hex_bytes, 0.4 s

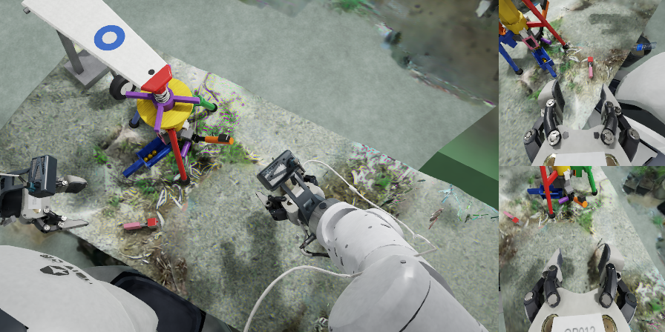R 46 848 275, -55 58 61, 74 0 67, 69. L -316 852 233, 85 52 10, 13 -3 -99, 70. Camera 956, 0 94 34, 100 0 0

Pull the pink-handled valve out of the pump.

done
